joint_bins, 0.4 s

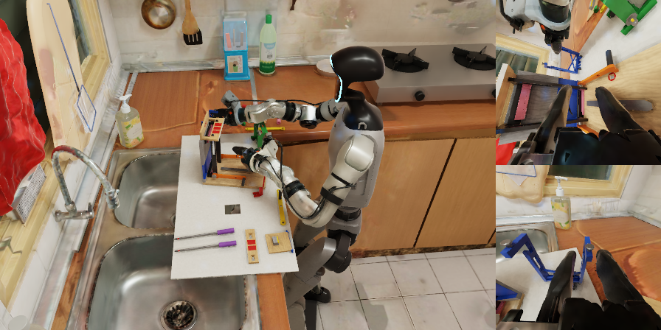R joints -42 -34 18 9 49 35 -31, 466 -180 97, 96 -11 -26, -11 -99 0, 29. L joints -28 30 -38 -18 31 17 -31, 339 -18 74, 65 -67 -35, -49 -2 -87, 35. Camera 143 1033 919, 12 -76 -64, -99 -16 0

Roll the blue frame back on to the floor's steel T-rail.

128 128 128 127 129 128 128 86 128 128 128 128 128 128 128 123
